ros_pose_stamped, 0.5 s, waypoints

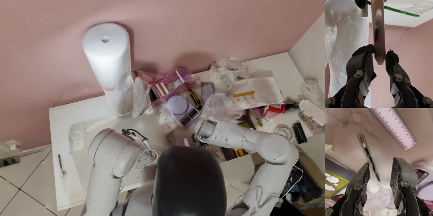R 374 -147 100, -2 1 -100, 35 94 0, 33. L 349 256 226, 49 47 -73, -67 74 4, 15. Camera 66 53 1303, 38 1 -92, 8 -100 2
right_pose: {position: {x: 0.3737, y: -0.1471, z: 0.0998}, orientation: {x: -0.176, y: -0.984, z: -0.004, w: 0.010}}
right_gripper: {position: 0.0329}
left_pose: {position: {x: 0.3491, y: 0.2558, z: 0.2264}, orientation: {x: -0.325, y: 0.872, z: 0.147, w: 0.335}}
left_gripper: {position: 0.0154}

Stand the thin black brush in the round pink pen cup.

right_pose: {position: {x: 0.3751, y: -0.1905, z: 0.0278}, orientation: {x: -0.055, y: -0.995, z: 0.003, w: -0.087}}
right_gripper: {position: 0.0340}
left_pose: {position: {x: 0.3490, y: 0.2539, z: 0.2193}, orientation: {x: -0.310, y: 0.875, z: 0.144, w: 0.342}}
left_gripper: {position: 0.0000}
